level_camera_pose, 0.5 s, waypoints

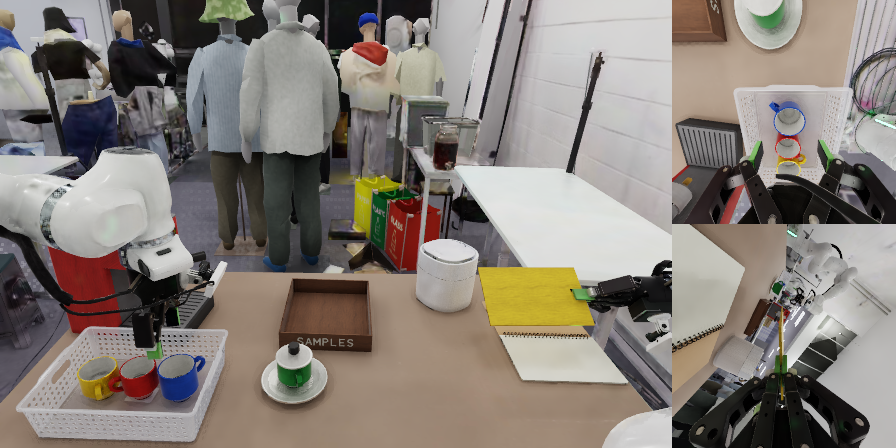R 501 476 738, -100 4 1, -4 -85 -53, 4. L -294 497 606, 0 100 0, 2 0 -100, 82. Camera 624, 1 40 92, 100 -1 0
R625619434400504501496415447004 L426624401500600500502500400082

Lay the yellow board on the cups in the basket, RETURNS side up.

R611610437400506502494431427000 L420620400500600501512501401082
